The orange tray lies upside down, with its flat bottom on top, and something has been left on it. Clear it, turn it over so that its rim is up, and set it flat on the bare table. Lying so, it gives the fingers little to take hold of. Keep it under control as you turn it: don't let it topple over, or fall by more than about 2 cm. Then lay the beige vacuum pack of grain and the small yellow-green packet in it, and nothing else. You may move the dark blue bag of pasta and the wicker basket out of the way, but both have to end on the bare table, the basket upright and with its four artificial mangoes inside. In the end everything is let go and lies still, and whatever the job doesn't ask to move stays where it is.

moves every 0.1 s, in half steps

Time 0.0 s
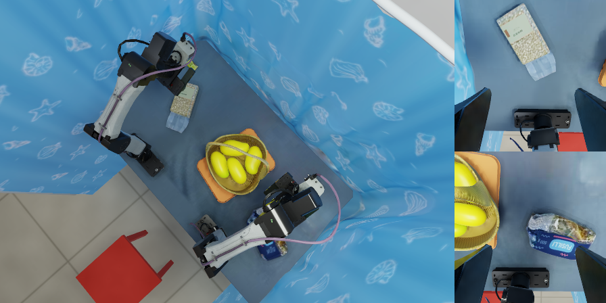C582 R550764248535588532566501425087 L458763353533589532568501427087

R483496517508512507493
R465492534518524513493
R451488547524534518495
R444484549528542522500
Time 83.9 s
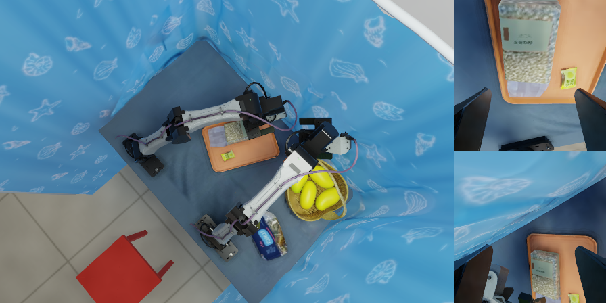C582 R574774307544575549513549414086 L524804323516598506526502404087

L504494501
L504496501
hold
hold
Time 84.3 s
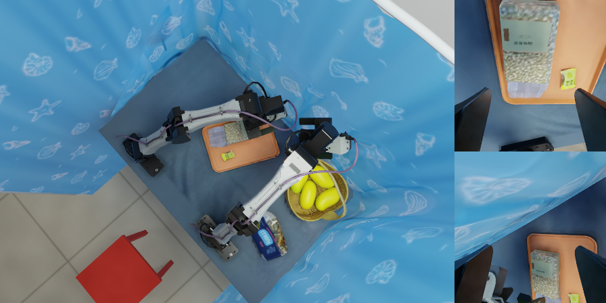C582 R574774307544575549513549414086 L524804323517598506526501404087

hold
hold
hold
hold
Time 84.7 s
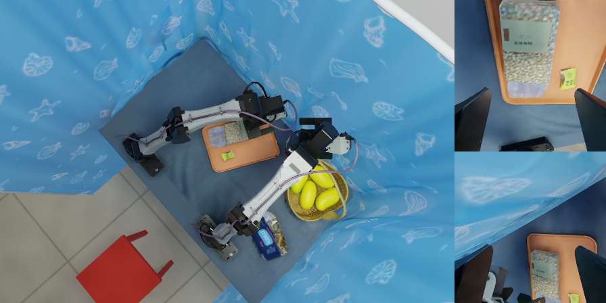C582 R574774307544575549513549414086 L524804323517598506526501404087

hold
hold
hold
hold
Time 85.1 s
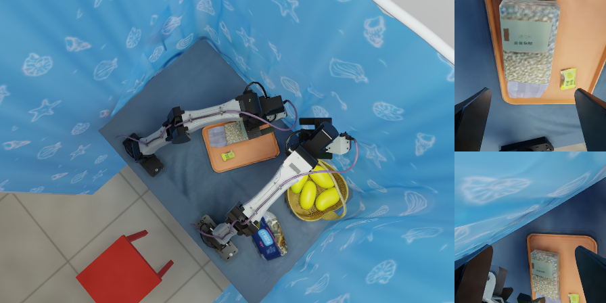C582 R574774307544575549513549414086 L524804323517598506526501404087

hold
hold
hold
hold
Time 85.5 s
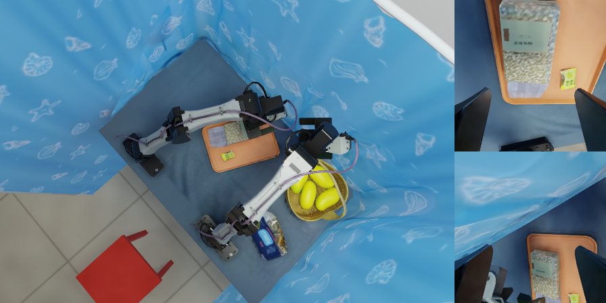C582 R574774307544575549513549414086 L524804323517598506526501404087

done
